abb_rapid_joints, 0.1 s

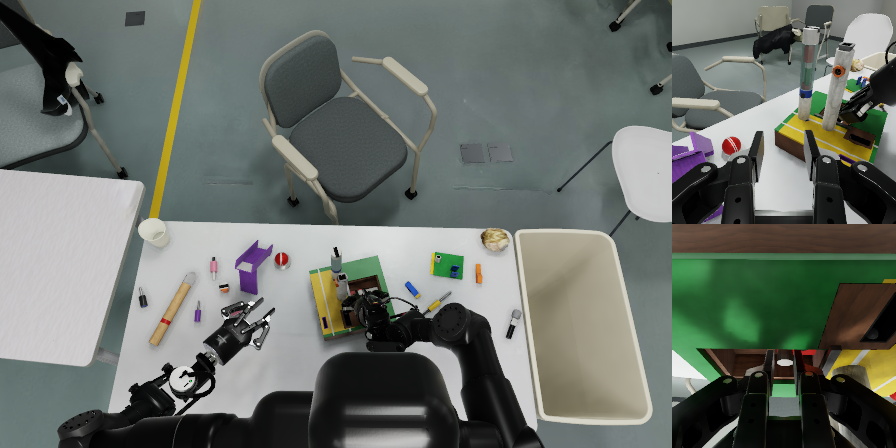R joints 67 10 -29 58 -50 -10 -38, 398 -19 54, 56 15 -82, -28 96 -2, 20. L joints 3 54 -39 -99 -44 -30 3, 308 227 201, 76 -60 -26, -62 -78 0, 38. Camera 28 29 1372, 41 3 -91, 6 -100 0
T_ROB_R: MoveAbsJ [66.7,10.3,-29.1,58.1,-49.5,-10.1,-37.9], vmax, fine, tool0;
T_ROB_R: g_MoveTo 20.3;
T_ROB_L: MoveAbsJ [3.5,54.3,-39.3,-99.2,-44.4,-29.9,2.6], vmax, fine, tool0;
T_ROB_L: g_MoveTo 37.6;

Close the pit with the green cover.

T_ROB_R: MoveAbsJ [70.2,6.9,-28.9,68.6,-49.2,-13.4,-42.8], vmax, fine, tool0;
T_ROB_R: g_MoveTo 19.1;
T_ROB_L: g_MoveTo 37.9;
